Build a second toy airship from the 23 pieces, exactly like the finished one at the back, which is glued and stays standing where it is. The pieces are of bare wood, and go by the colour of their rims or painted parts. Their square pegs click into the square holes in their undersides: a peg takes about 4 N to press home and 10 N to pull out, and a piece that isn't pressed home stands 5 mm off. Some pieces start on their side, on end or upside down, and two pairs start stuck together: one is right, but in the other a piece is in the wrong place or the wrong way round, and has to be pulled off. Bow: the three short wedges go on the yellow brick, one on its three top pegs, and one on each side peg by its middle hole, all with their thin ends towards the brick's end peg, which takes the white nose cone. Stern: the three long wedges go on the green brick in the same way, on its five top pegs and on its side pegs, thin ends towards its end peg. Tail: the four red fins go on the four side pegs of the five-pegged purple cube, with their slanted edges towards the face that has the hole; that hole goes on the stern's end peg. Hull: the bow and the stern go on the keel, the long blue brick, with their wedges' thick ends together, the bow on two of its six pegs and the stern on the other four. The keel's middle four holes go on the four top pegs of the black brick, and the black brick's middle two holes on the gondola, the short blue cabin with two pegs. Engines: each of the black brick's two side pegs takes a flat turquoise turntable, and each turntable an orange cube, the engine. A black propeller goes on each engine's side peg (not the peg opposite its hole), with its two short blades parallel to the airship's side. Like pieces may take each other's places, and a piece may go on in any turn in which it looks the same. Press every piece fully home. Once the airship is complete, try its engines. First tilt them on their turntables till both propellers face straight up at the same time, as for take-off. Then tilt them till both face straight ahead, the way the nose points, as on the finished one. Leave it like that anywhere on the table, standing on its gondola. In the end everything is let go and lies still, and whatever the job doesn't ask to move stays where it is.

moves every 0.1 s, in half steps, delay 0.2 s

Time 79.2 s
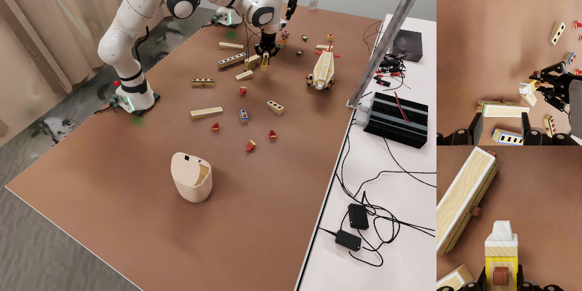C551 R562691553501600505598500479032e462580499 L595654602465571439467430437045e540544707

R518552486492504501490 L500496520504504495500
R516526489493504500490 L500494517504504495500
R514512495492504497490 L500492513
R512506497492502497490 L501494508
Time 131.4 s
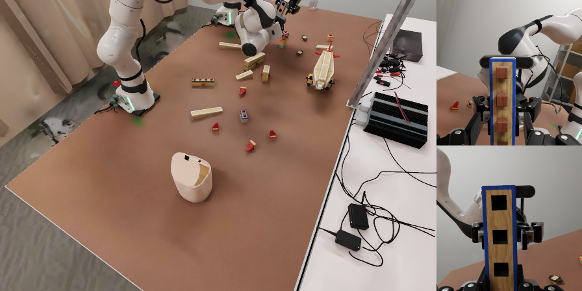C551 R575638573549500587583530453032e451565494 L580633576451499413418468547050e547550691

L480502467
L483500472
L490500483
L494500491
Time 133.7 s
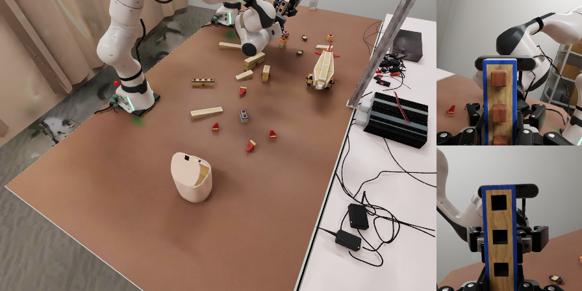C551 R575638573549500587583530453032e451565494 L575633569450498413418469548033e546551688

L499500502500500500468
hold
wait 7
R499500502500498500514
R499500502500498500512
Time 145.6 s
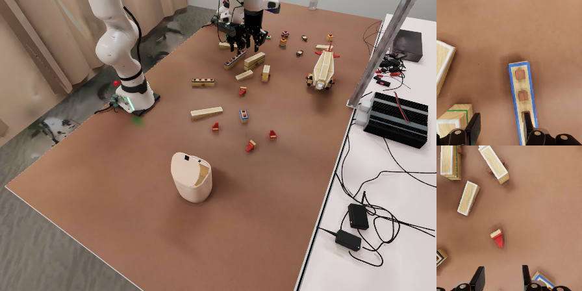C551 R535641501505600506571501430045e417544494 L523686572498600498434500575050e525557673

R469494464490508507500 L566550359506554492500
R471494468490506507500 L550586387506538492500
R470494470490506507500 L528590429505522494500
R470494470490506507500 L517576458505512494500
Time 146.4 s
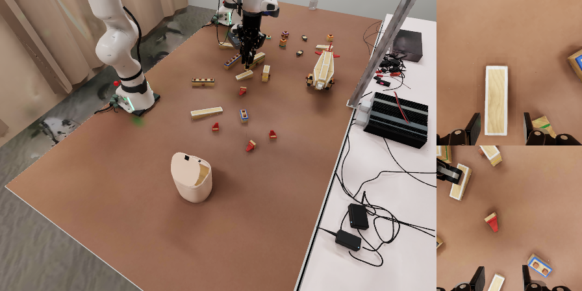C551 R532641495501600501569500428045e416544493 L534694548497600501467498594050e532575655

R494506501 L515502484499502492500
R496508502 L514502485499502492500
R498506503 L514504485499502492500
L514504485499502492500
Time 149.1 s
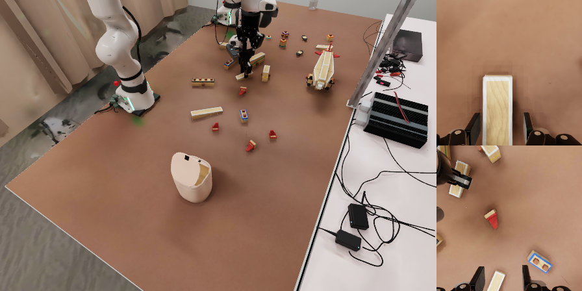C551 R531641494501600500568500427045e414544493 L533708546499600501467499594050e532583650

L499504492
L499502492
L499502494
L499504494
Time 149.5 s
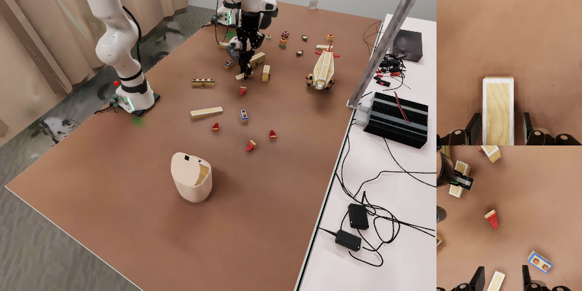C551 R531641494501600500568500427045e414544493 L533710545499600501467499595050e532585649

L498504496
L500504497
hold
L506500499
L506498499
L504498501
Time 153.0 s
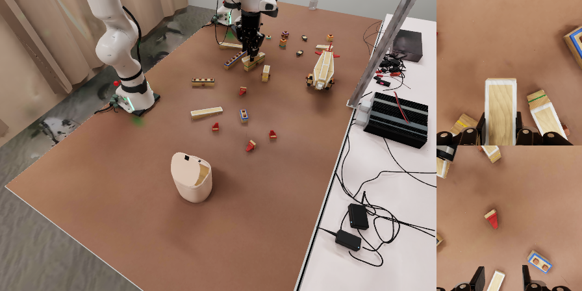C551 R531641494501600500569500427045e415544494 L543684553502600501466500594032e533567662

R546550565500488500500 L560416687
R570572593499476502500 L558418683
R588586609499466502500 L560418680
R604590618496458502500 L554424665
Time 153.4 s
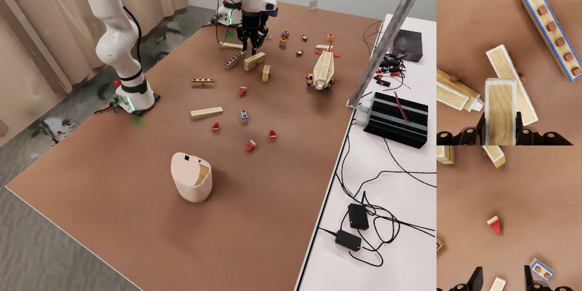C551 R533644500502600501572499430049e417545494 L555670576501600502466498594032e534553681

R614594621496454502500 L547430650
R618596619496452502500 L530446620
R620596617499452502500 L516462592
R613606610499450502500 L502480561
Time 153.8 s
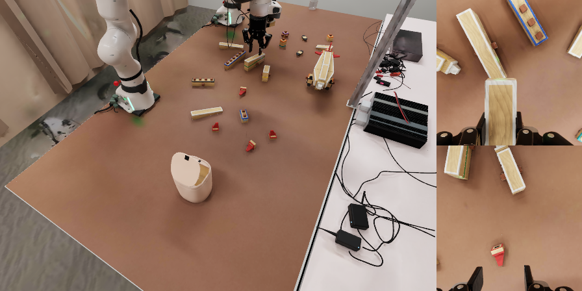C551 R543656518501600500585499447049e431551496 L566659596501600502466498594032e532544699

R607616600498450499500 L494494541
R586618572498464499500 L491502528
R565614546498476499500 L492504524
R544590521497488500500 L492502521
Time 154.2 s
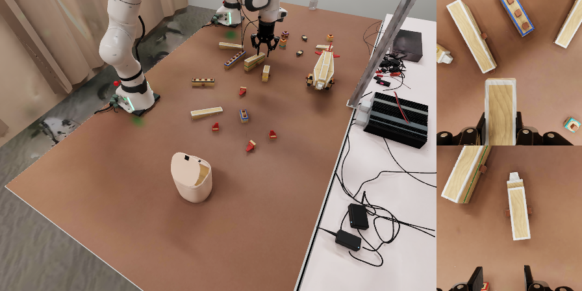C551 R556671535501600501595500470049e448563500 L568655603501600501466499594032e530543707

R532566504497494500500 L494500518
R526542499 L498496513
R521526498 L500496507
R520516497
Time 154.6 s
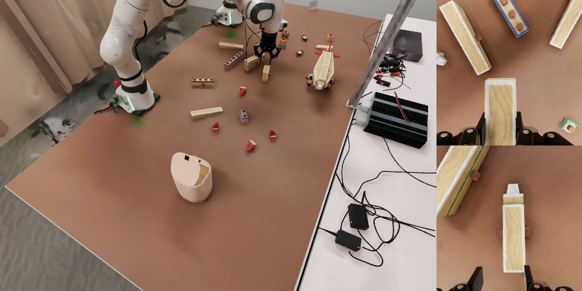C551 R560685540499600501597501477049e456572502 L567656605500600502467498594032e529542708

R517512498
R517512498 L499502494
R517512498 L500502493
R517512498 L499502494
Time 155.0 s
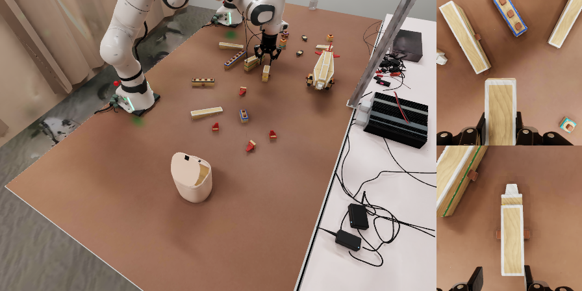C551 R560686540499600501597501477049e457573502 L567655606500600500467500594032e529542710

R517512498 L499502494
R516512499 L501502496
R512510501 L501502496
R506506502 L502502497
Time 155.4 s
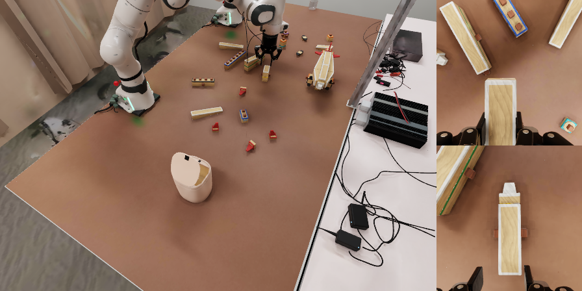C551 R561686539500600500598500478049e458574502 L567655606500600500467500595032e529542710

L502502497
R499496502 L502502497
R497494500 L501502496
R496494499 L501502496
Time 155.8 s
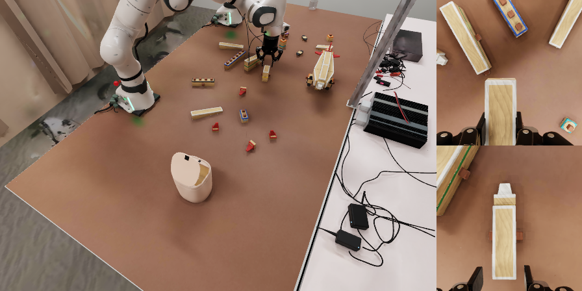C551 R563688539500600500598500479049e459575502 L567655606500600500467500595032e528542710

R494496498 L501502496
R493498500 L501502496
R493498500 L502500494
R493498500 L501498496
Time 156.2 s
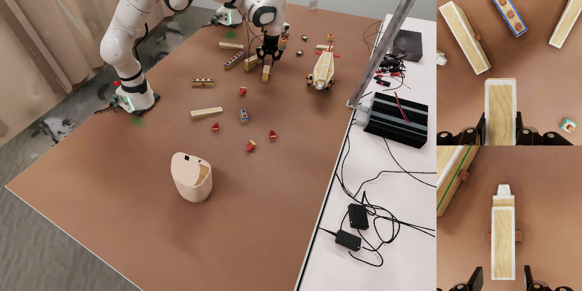C551 R563688540501600500598499479049e459575502 L567655606500600500467500595032e529542710

R494498498 L501498496
R494496498
R497496498
R497496498
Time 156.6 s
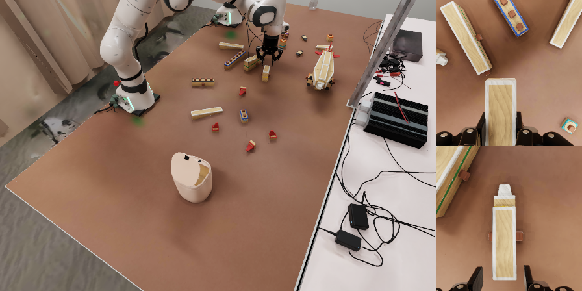C551 R563688540500600500598500478049e459576502 L567655606500600500467500595032e529542710

R497496498
R497512498
R498530499
R498546499
R500560500
R504564501
R508564503
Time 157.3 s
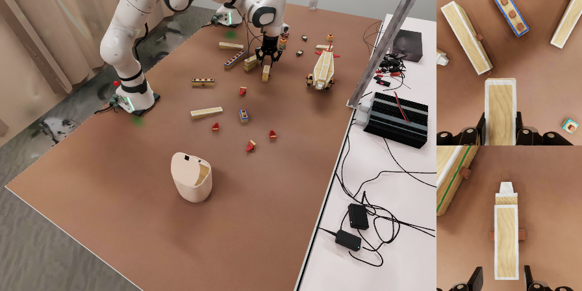C551 R562690539499600499598500478049e459576502 L567655605500600500467500595032e529542710

R509554502
R510544500
R510532500
R513522500
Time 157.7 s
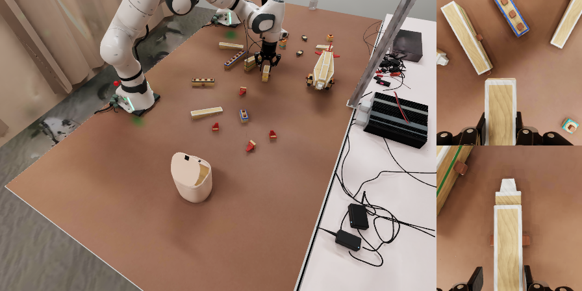C551 R561697539498600499598501478049e461579502 L567655605500600500467500595032e529542710

R512516501
R512514501
R512514501
R512514501
R508514499
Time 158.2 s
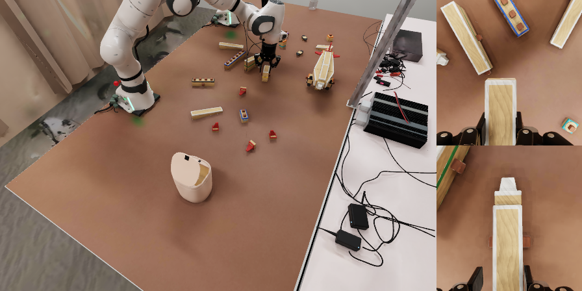C551 R561698539499600499598501478049e462580502 L567655605500600500467500595032e529542710

R506514499
R503508500
hold
hold
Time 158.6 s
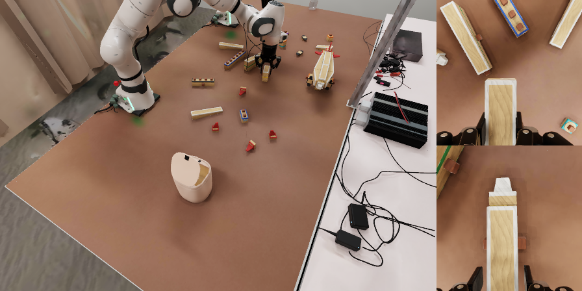C551 R563700539500600500597500478049e462580502 L567655606500600501467500594032e529542710

R502496501
hold
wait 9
R497500500500500500460 L509500492497492500490
R498500499500500500460 L515502484496486502490
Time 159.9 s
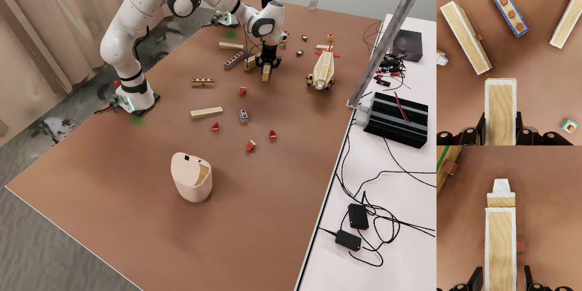C551 R563700540501600500597499478049e462581502 L567655606500600501467500594032e529542710

R498500499500500500460 L522504477490468507490
R497500498500502500468 L530506470484452511490
R497500498500502500468 L540510467481434516490
R497500498500502500468 L544512465478422519490
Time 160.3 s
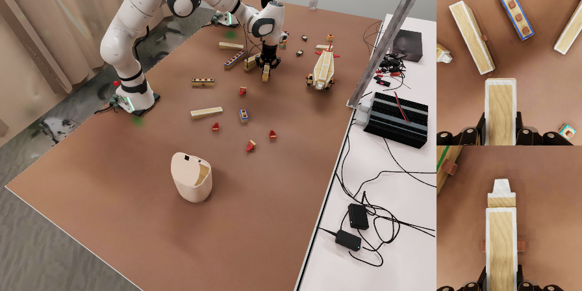C551 R563700540501600500597499478032e462581502 L567654604498600498458501591032e529542709

R497484498 L545512466479414522490
R497468498 L544512468481412526490
R496434502501506498490 L543512472483412530490
R495402504504514498490 L542512474484412531490
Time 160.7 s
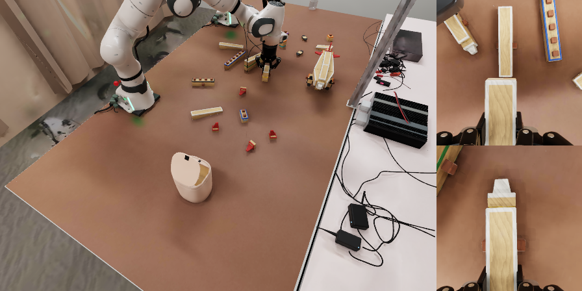C551 R563700539501600500597499478032e462580502 L571654599490598486425502566032e531542708

R492404517515538496490 L544512475486412535490
R488418529528560493490 L542514477488412536490
R482444537538576496490 L544514478490414540490
R484464538544582495490 L544516478492414541490
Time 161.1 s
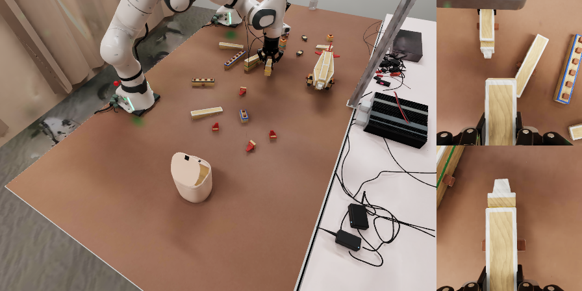C551 R566688540505600502594496467032e459576502 L575654594481594472404488527032e533543707

R484476538546584499490 L544516478494416545490
R487478540547586500490 L544516478497418548490
R489476544549584504490 L544518478500420550490
R491474548551584508490 L545518476500422553490
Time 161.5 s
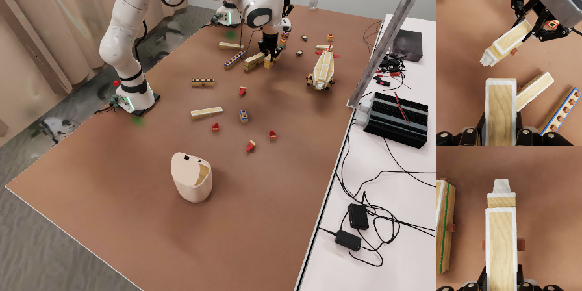C551 R566683546512598518572504431032e455570500 L578655590473587458408464485032e535544705

R491472548553582512490 L542520474502424557490
R495470546555582514490 L538522473504426561490
R498470543557580518490 L525534466505440554490
R499470542557578520490 L517546460505452546490
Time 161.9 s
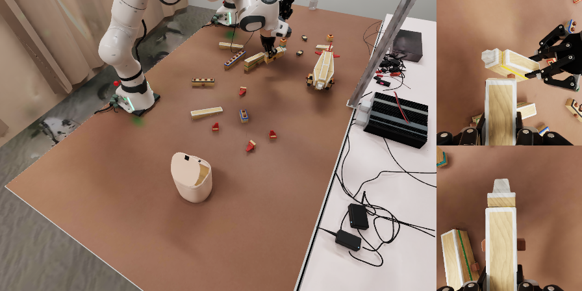C551 R566680554520591535536527411032e453568498 L582656586468577445436440453032e538545701

R500468540556574525490 L509552462504470528490
R504468538560572527490 L504554465504484515490
R508466539554564525490 L503546472504492505490
R514468538549554524490 L504536478
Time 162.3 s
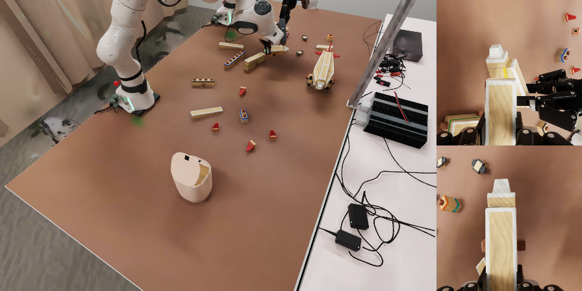C551 R567677561527582551497554416032e453567495 L582660580465570438463429440032e542547696

R518470533534538518490 L508524489
R520470530523524510490 L514516495502494497490
R522472524514514505490 L514514501501494496490
R523472522510510500490 L513512502501494496490
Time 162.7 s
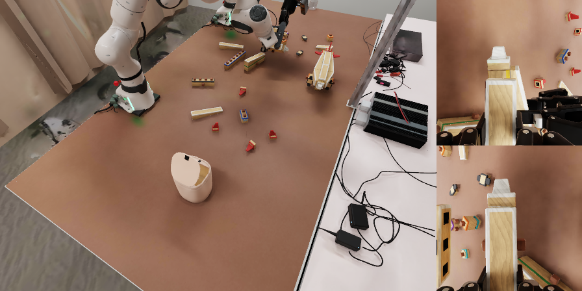C551 R567673567532574560471567432032e453567493 L581664577463570439466428439032e543549692

R524478515508508499490 L515514504502496494490
R519484512508506499490 L514516505502496494490
R518488509506506499490 L511514506
R517488508506506499490 L506512505
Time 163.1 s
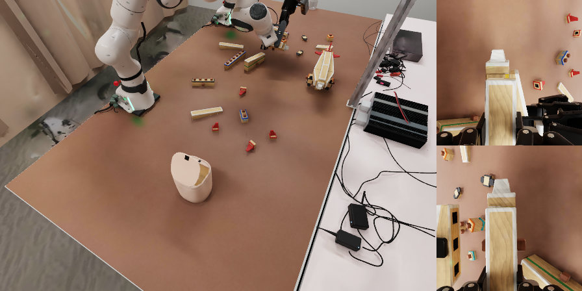C551 R568671569532573560468568434032e453567493 L581664576464570438466428439032e544549691

R517488508506504499490 L502510504
R517490508507504498490 L499504504
R515492506506504499490 L499502504
R511496506 L499500504
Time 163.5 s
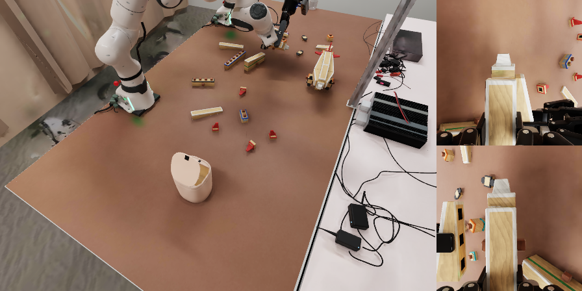C551 R568670569533573560467569435032e453567493 L582665576466571438466429438032e544549691

R508500503 L501500506
R506502502 L501500506
L499498504
L499498504
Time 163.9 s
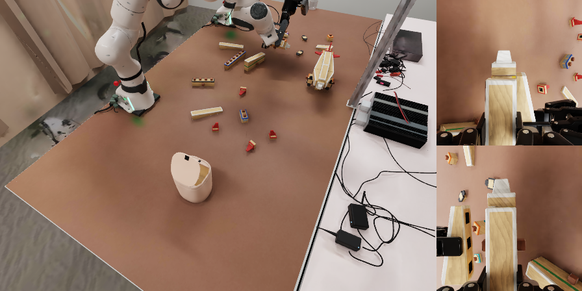C551 R570669570534571561467570437032e453568493 L582666577466571438466429438032e544549691

L499496502
L497496500
L497496500
L497496500
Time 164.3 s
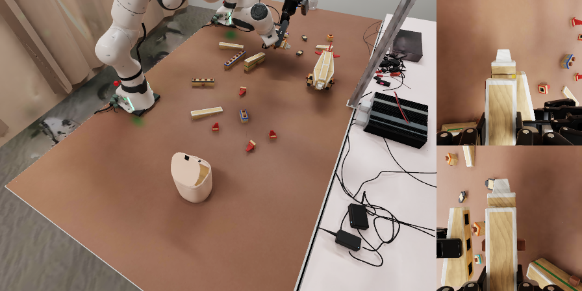C551 R570669570534571562466570437032e454568493 L583666577466571438466429438032e544549691

L499496502
L499496502
L499496502
L497500500499500502490
L495504496498500503490
L494508495
L492510494
L493512492
L494512491
L496514489
